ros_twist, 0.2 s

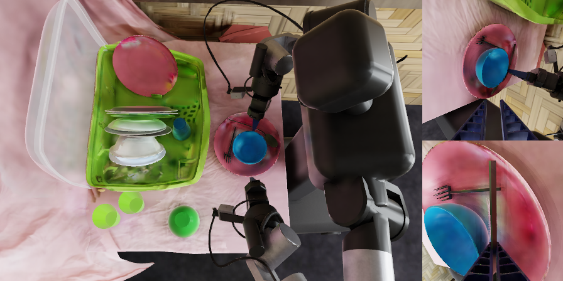R 154 -113 43, 24 50 -83, -40 -73 -56, 6. L 194 98 184, 8 -70 -71, 8 -71 70, 19. Camera 320 284 1261, -1 -28 -96, -100 5 0

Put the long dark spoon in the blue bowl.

right_twist: {linear: {x: 0.001, y: -0.002, z: -0.013}, angular: {x: 0.00, y: 0.00, z: 0.00}}
right_gripper: {position: 0.020}
left_twist: {linear: {x: 0.000, y: 0.000, z: 0.000}, angular: {x: 0.00, y: 0.00, z: 0.00}}
left_gripper: {position: 0.020}
